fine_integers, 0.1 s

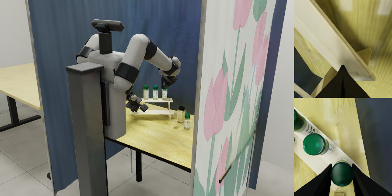R 587 94 206, 5 53 -85, 99 -10 0, 33. L 400 194 61, 46 21 -86, -89 6 -45, 0. Camera -861 -931 768, 73 59 -34, 63 -78 0
58665,9358,20630,-20099,-18147,-5699,3324,40040,19435,6122,-18544,18721,-2420,0

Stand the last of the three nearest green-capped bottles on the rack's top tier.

58736,9467,20046,-20127,-18099,-5666,0,39566,19332,5658,-18718,18901,-2333,0
